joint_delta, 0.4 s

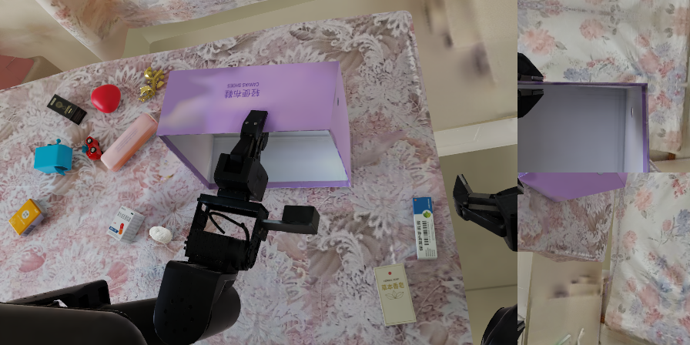R joints 22 -10 -23 -153 13 72 50, 359 -328 272, 79 21 -57, 27 -96 1, 107. L joints -15 22 -74 -111 -75 67 -11, 444 9 246, 98 -16 -9, -10 -1 -100, 7. Camera 155 -198 890, 29 28 -91, 8 -96 -27

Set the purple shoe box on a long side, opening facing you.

L502500501502501499503523
